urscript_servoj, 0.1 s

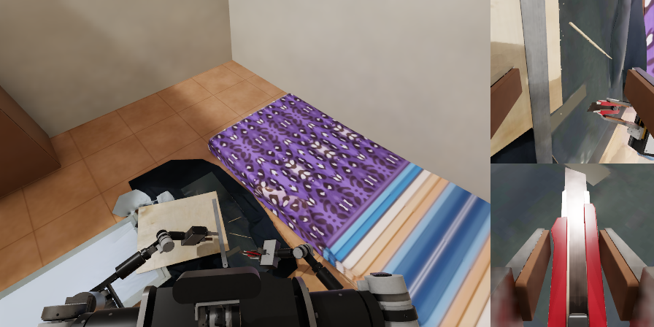R joints 106 -73 -126 -82 65 52 -58, 348 -100 32, 22 74 -64, 96 -30 -2, 27. L joints -100 -73 143 -99 -47 46 -52, 447 115 84, 15 -78 -61, 11 -60 79, 59. Camera -41 -53 1352, 62 -3 -79, -7 -100 -2
servoj([1.8524, -1.2700, -2.2052, -1.4253, 1.1302, 0.9028, -1.0069]) # right
rq_move(160) # right
servoj([-1.7488, -1.2752, 2.4947, -1.7255, -0.8162, 0.7988, -0.9144]) # left
rq_move(51) # left

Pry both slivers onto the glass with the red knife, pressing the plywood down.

servoj([1.8524, -1.2701, -2.2070, -1.4201, 1.1341, 0.8990, -1.0139]) # right
rq_move(254) # right
rq_move(49) # left
